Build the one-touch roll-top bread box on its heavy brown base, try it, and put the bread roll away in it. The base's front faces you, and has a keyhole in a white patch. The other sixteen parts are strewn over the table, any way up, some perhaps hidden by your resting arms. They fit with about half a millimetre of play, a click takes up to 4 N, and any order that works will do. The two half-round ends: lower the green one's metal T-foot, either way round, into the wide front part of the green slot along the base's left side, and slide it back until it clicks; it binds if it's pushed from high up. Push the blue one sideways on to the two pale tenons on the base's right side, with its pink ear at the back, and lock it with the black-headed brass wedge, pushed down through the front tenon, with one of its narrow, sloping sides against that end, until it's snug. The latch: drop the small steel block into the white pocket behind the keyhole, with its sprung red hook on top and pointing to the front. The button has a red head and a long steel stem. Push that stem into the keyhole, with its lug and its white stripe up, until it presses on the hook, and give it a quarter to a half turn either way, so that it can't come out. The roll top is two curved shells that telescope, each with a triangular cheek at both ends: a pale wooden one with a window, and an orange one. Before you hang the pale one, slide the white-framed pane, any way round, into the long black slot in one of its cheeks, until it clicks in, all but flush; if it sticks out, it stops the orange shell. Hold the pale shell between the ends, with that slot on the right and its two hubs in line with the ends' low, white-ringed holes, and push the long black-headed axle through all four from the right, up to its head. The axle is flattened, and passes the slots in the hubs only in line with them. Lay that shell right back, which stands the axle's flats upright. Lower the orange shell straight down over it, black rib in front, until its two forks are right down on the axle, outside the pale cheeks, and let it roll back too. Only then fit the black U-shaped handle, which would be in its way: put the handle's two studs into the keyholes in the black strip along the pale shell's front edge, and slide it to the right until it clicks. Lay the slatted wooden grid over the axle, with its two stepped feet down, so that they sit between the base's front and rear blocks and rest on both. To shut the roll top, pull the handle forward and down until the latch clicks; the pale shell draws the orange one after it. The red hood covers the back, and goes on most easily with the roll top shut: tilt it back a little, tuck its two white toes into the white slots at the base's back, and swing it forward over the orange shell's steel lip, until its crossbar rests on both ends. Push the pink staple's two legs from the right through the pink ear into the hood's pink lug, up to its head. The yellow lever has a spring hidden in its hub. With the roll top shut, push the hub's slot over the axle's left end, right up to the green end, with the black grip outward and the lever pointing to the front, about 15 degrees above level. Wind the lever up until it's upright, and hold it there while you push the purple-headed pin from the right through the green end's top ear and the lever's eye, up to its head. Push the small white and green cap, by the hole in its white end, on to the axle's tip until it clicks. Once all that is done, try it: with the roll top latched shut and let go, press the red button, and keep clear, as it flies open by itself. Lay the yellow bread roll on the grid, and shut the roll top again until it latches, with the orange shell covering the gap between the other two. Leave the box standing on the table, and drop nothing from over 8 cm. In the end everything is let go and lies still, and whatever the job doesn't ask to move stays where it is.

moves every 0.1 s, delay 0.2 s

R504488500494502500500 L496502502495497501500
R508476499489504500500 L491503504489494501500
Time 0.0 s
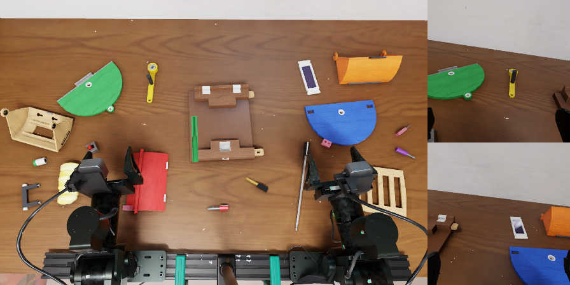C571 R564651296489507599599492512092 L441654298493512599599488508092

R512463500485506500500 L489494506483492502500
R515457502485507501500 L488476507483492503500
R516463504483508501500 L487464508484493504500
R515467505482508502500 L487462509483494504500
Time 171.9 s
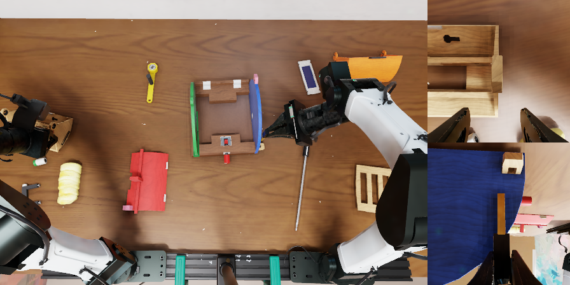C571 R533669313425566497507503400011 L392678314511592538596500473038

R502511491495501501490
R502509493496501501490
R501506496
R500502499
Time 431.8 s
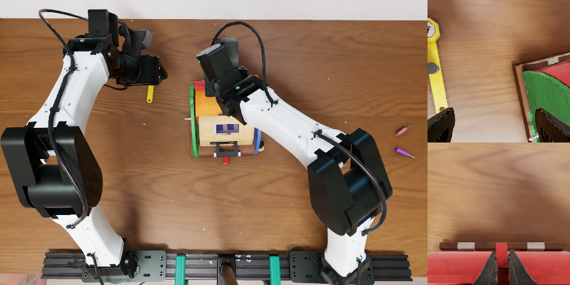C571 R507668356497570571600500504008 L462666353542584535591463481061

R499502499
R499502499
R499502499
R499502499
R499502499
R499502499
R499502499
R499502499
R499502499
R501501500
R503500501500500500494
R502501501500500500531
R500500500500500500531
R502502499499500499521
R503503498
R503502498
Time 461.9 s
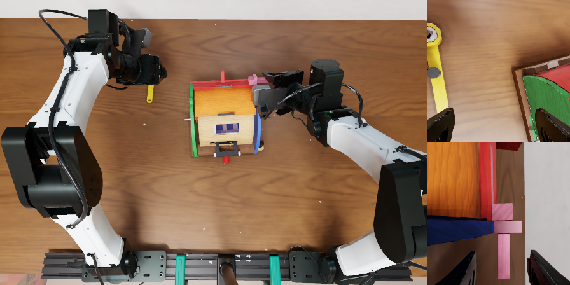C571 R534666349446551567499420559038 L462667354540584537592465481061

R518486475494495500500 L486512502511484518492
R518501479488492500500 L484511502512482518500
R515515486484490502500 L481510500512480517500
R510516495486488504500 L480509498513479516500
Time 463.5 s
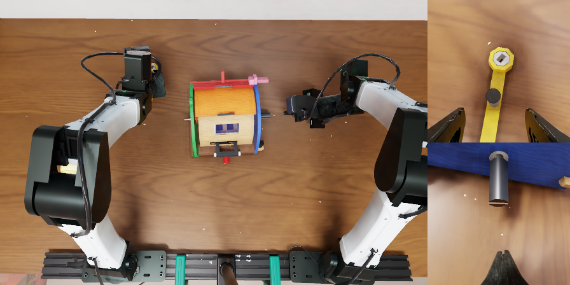C571 R551688334428568516495472596000 L453681361492571570599499513045

R486496501500498506500 L498502499
R484497501500498505500
R483498500500499505500
R481499499499499505500
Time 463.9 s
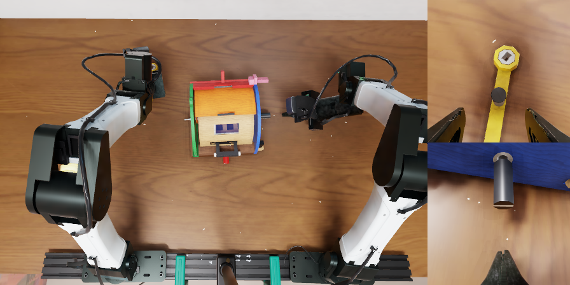C571 R550689334426566514495474596000 L452682360490571569599501514045

R484499497498499505500
R487499495497499505500
R490499495498499504500
R490500495498499504500
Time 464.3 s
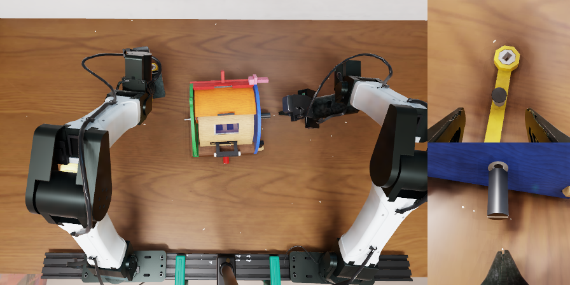C571 R548689335426565514495473596000 L452682360489571569599501514045

R490500495498499504500
R490500495498499504500
R492500495498499504500
R495501496498500503500
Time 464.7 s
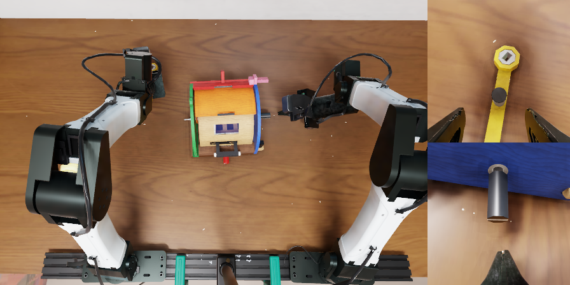C571 R547689335425565514495473596000 L452682360489571569599501514045

R498502497
R499502498
R500502498
R500502499
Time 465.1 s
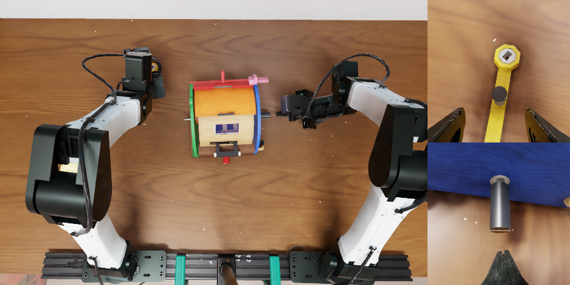C571 R545688334423563513495474597000 L452682360489571569599501514045

hold
hold
hold
hold
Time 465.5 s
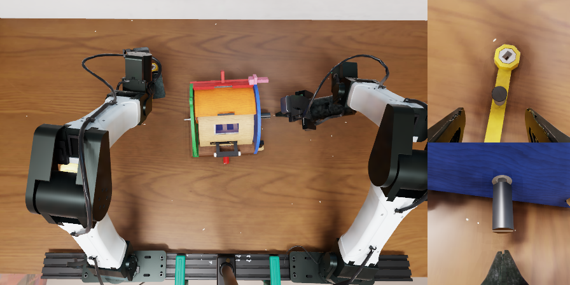C571 R545689334423562513496475597000 L452682360489571569599501514045

L503502502
L506505504500502499500
L503507507500501499500
L501506509
L501503511
L501499514
L502495516504501499500
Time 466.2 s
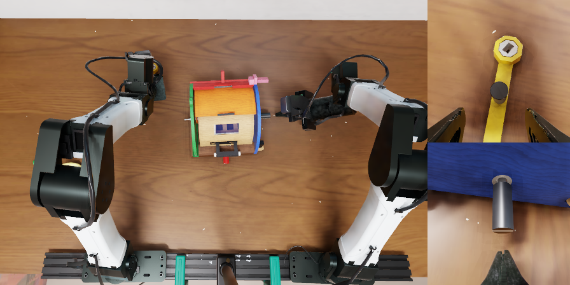C571 R545689334423562513496475597000 L452687360489573567599501514045

L501493517504501499500
L501491515504501499500
L500492516504501500500
L500493516503501500500
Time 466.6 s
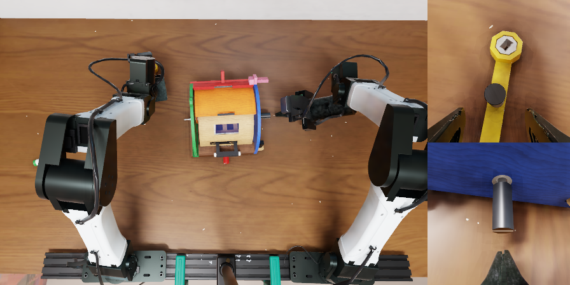C571 R545689334423562513496475597000 L452689361490573567599501514045

L499493516503500500500
L499491513503501500500
L499489511503501500500
L499488511503501500500
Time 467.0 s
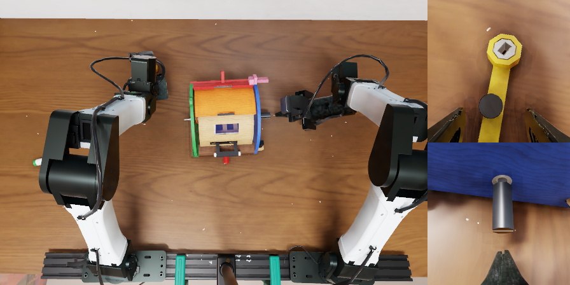C571 R545689334423562513496475597000 L453691363490573567599501514045

L499488511503501500500
L499488511503501500500
L499491507
L499496503
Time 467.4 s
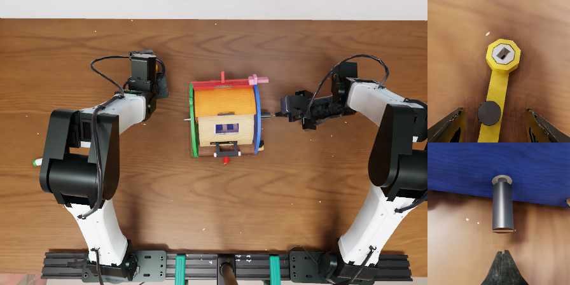C571 R545689334423562513496475597000 L453690364490573568599501514045

L499498501
hold
L500499500500500500460
L500499500500500500460
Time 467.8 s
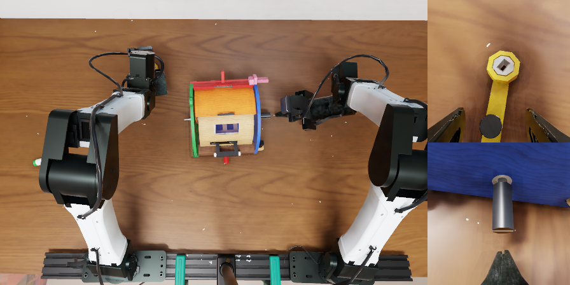C571 R545689334423562513496475597000 L452688366490571569599501513045

L500499500500500500480
L500499500501500500489
L500499500501499500489
L500499500501499500489
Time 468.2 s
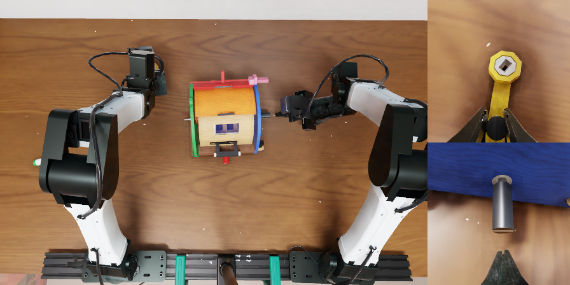C571 R545689334423562513496475597000 L452688366490572569599501513013

L500494500
L500488500
L501474500
L501460500
L501461501
L501464506506500499490
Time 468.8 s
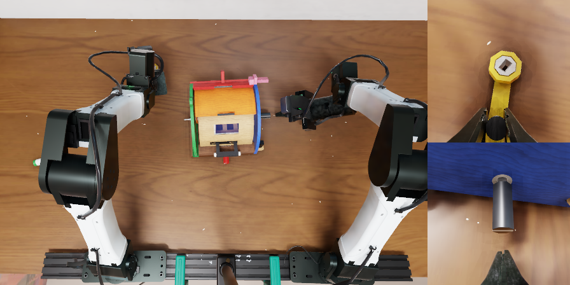C571 R545689334423563513496475597000 L452688365490574567599502513013

L501473505505500499490
L501481502504500499490
L501482502504500499490
L501482503504500499490
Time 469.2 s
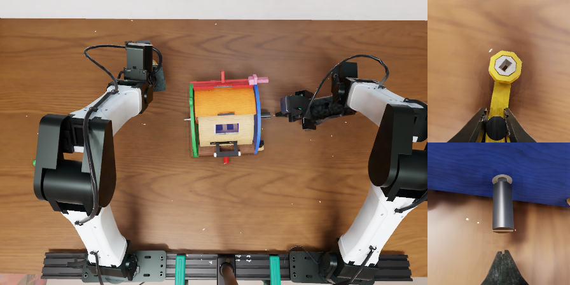C571 R545689334423563513496475597000 L452683365490574567599501513013

L500484502504500499490
L500489502
L500495501
hold
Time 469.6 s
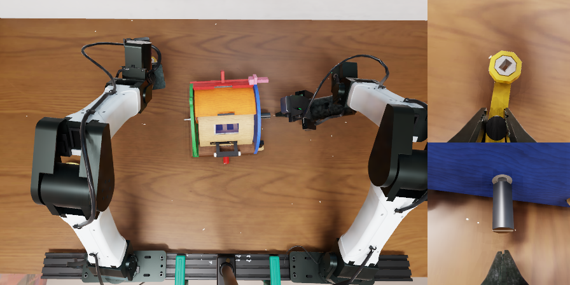C571 R545689334423563513496475597000 L452679366490572569599501513013

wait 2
L498498497500498494490
L497496493501497487490
L497498488502495481490
L499504483501495476490
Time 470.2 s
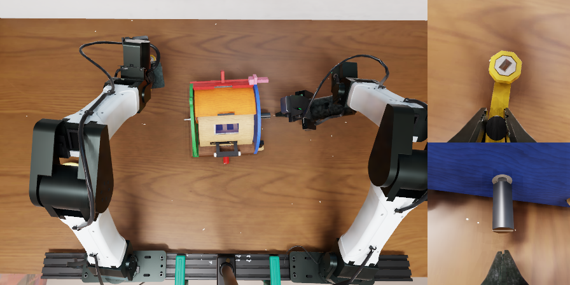C571 R545689334423563513496475597000 L452678366492571570599498514013

L502515478498495474490
L504520476497496472490
L506519475497496472490
L507517474497496471490
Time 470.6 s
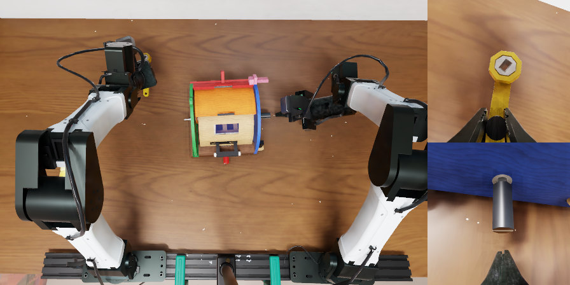C571 R545689334423563513496475597000 L449675364500568573596479519013

L509515473496496471490
L509515472496497470490
L510515471496498470490
L511515470495498470490
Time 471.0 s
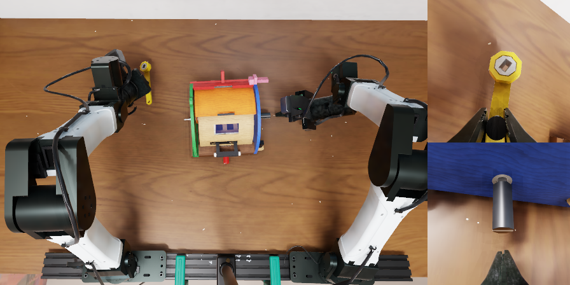C571 R545689334423563513496475597000 L449677358516564575584451524013

L513515468494499470490
L515513466493499470490
L515512465493500470490
L516511464492500470490
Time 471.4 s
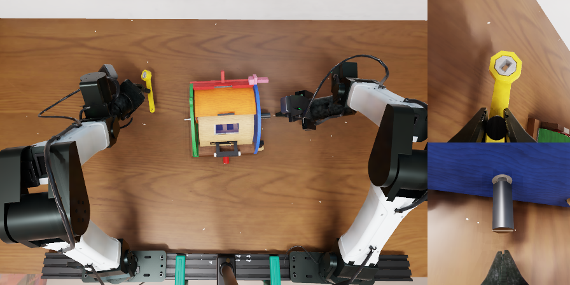C571 R545689334423563513496475597000 L449679351530558576566430528013

L517511462491501470490
L518511460491501469490
L520510459491502469490
L521511456489503469490
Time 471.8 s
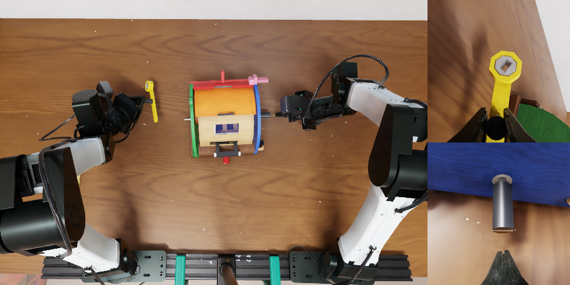C571 R545689334423563513496475597000 L451679342543549576544415531013

L524511454487504469490
L524509455487505471490
L520508465489505477490
L520509470490505481490
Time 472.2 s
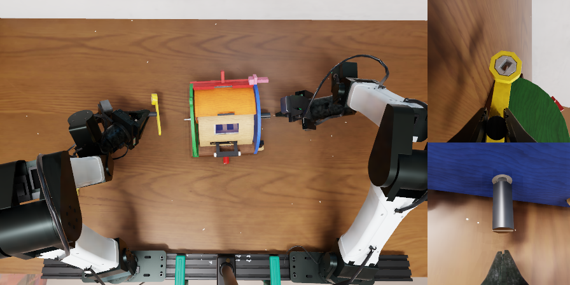C571 R545689334423563513496475597000 L455680332555539574519408534013

L520510473491504485490
L521516472489504486490
L520519474488504487490
L516519479488504490490
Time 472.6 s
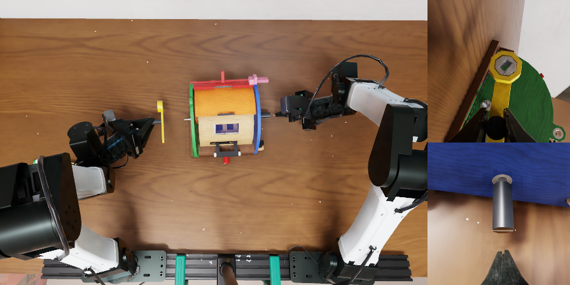C571 R545689334423563513496475597000 L459678326562531572506407535013

L517520482489504493490
L518518484491504495490
L519520484491503495490
L518520485491502496490
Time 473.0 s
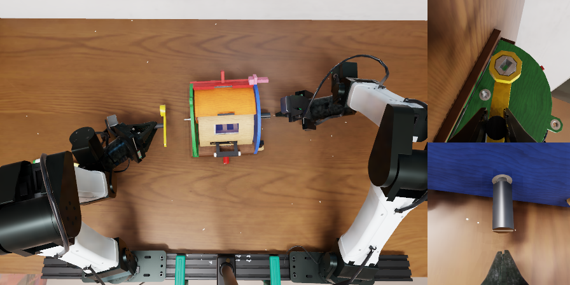C571 R545689334423563513496475597000 L461678323565528570499408538013

L517521486490502496490
L514521488491501497490
L510520489492500498490
L508520488491500498490
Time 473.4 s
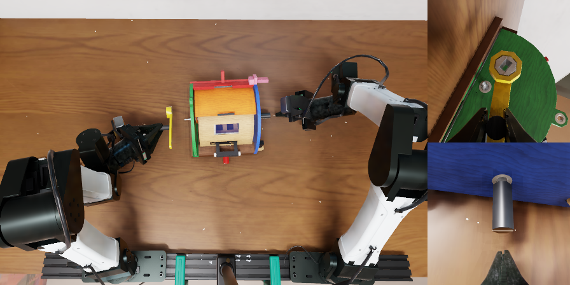C571 R545689334423563513496475597000 L465678322568527568498408538013

L507520488491500499490
L507519488492501499490
L507519488492501499490
L505515491494501499490
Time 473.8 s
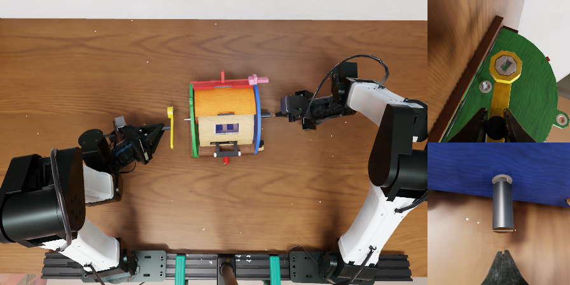C571 R545689334423563513496475597000 L466679322568527569497408539013

L503509495496500499490
L501504497
L500502499
hold
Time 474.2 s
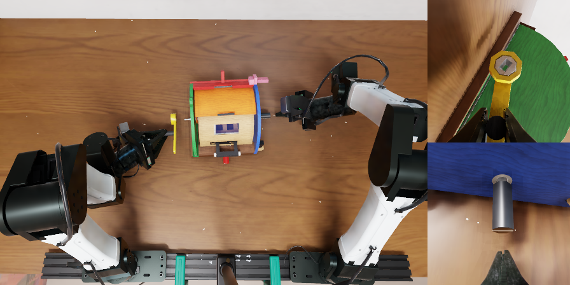C571 R545689334423563513496475597000 L467683320568530566496411544013

hold
hold
hold
hold
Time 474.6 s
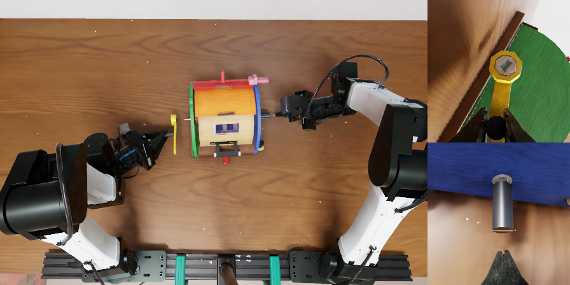C571 R545689334423563513496475597000 L467684319568531566496411546013

R495500500 L502499500
R491499500 L503499499500501500490
R490500499 L504499499
R493500497 L505499500
R495500496 L507499500
R495500495 L508499501
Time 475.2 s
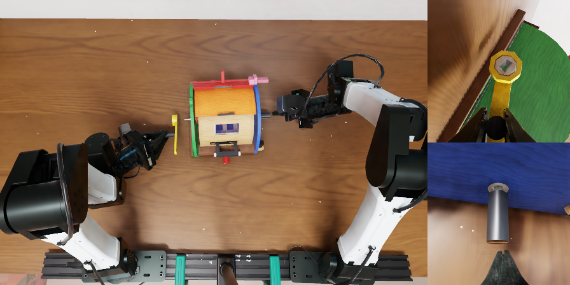C571 R543689335423562513494473596000 L468684319569531566496411546013

R496500495 L506499501
R495501493 L503500500
R494500493
R495500492
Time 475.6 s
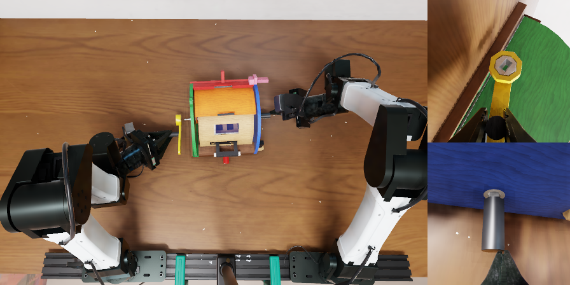C571 R541689335423562513495473596000 L470683319569531565497411546013

R496499491
R497499491
R497499491
R497499491
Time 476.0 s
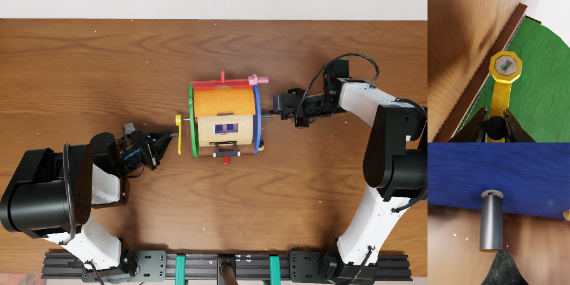C571 R541689336423563514495474596000 L470683319569531565496411546013

R497499492
R497497493
R498495497
R498494499
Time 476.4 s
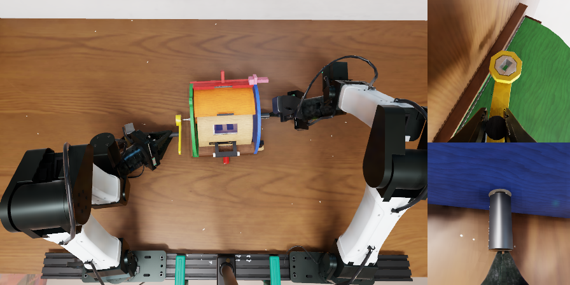C571 R541690334423563513496475597000 L470684319569531566496411546013

R499495500
R499496501
R500497501
R500498501
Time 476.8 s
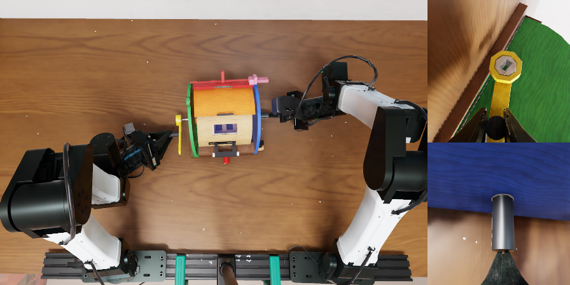C571 R540689334424563513495475597000 L471684319569531566496411546013

R500498501
R500498501
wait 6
L502499501
L505499501
L507499501
L506500501
L503500501
hold
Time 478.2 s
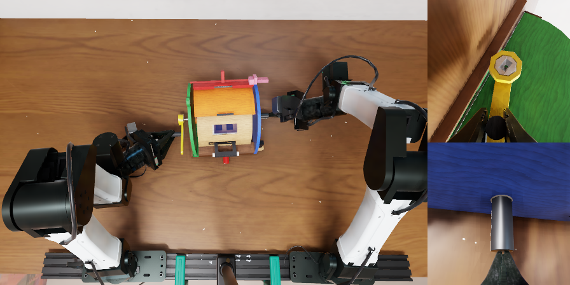C571 R540689334423563513496475597000 L472683319569531565497411545013

hold
hold
hold
R499499500 L503500501
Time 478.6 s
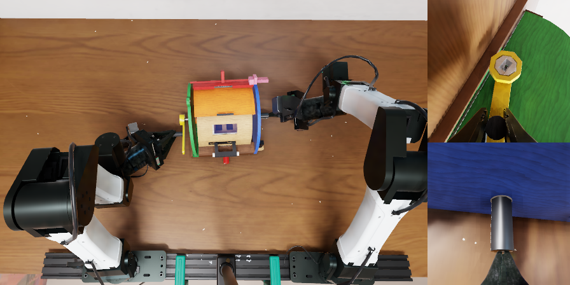C571 R540689334423563513496475597000 L473683319569531565497411546013

R498499500 L506500501
L508500501
R498500499 L508501501
R498501499 L509501500
R498501499 L509501500
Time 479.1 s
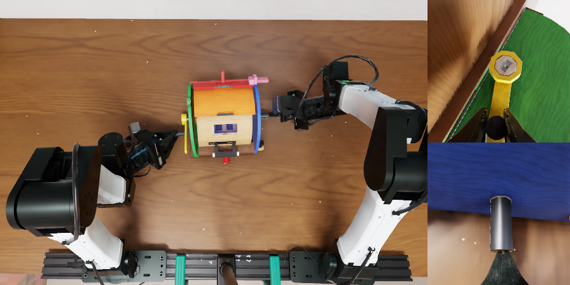C571 R540689334423563513496475597000 L475683320569531566497411546013

R498501498 L507502500
R498501498 L507502500
R498501498 L508501500500501500490
R498502498 L506501500
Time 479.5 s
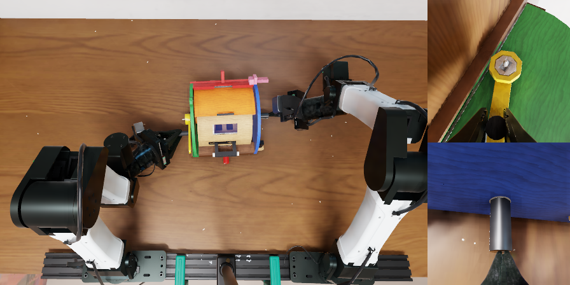C571 R540688334423563513496475597000 L477683320568531566497411546013

R498502498 L503501500
R498502498
R499502498
R499502498
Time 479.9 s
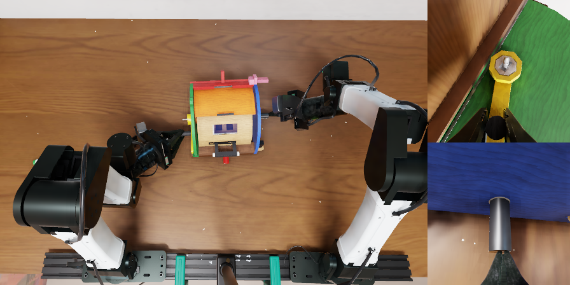C571 R540688334423563513496475597000 L479683320568532566497411546013

R499502498
R499502498
R499502499
R499502499
R499502499
R499502499
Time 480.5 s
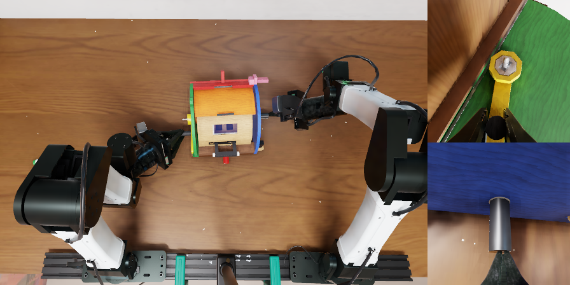C571 R540688334423563513496475597000 L479683320568531566497411545013

R499502499
R499502499
R499502499
R499501499 L500499502497501500490
R499501499 L498498503494502499490
L498495504493502499490
L498495503492502499490
L498495503492501500490
L499495503491500500490
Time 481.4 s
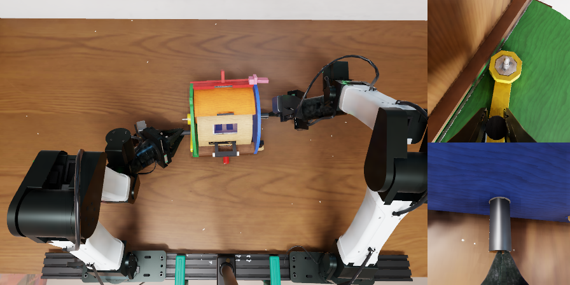C571 R540688334423563513496475597000 L479683320570534563497413550013

L499495503491500500490
L498496503491500500490
L498497503491500499490
L498496503491499500490
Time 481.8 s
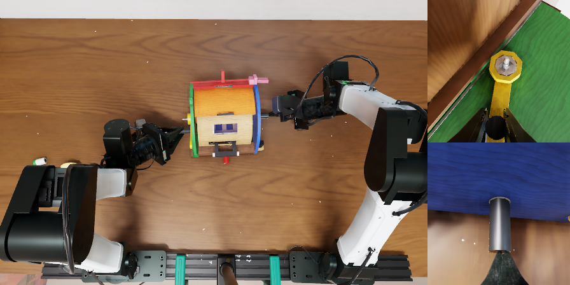C571 R540688334423563513496475597000 L478681321570542558497420561013

L498496503489499500490
L498496504488499500490
L498496504487499500490
L498496504486499499490
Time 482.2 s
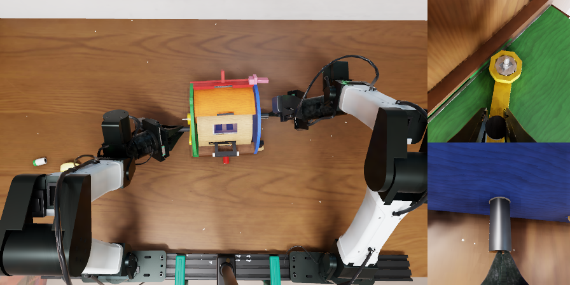C571 R540688334423563513496475597000 L478680321571547553497427568013

L498496504485499499490
L498496505485499499490
L498496505485499499490
L498497505485499499490
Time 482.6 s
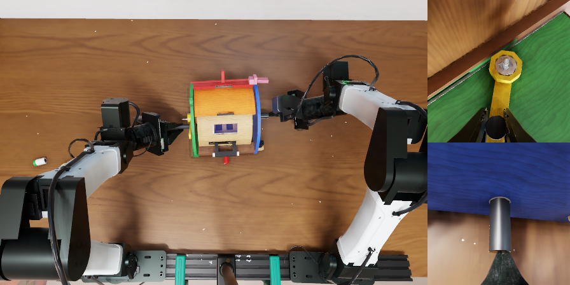C571 R540688334423563513496475597000 L478679323571556543497441581013

L498497505485499499490
L497497505485499499490
L497498505485499498490
L497498505485499498490
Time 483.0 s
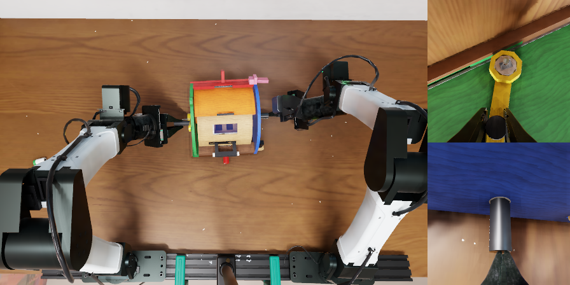C571 R540688334423563513496475597000 L478677324571563533497457590013

L497498505484499498490
L497498506485499498490
L497498507485499498490
L497499506485499498490
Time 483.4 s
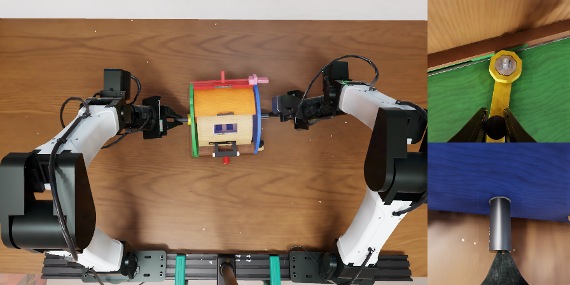C571 R540688334423563513496475597000 L478676326571567521496473596013

L497499507485499498490
L497499507485499498490
L497500506485499498490
L497500506486499498490
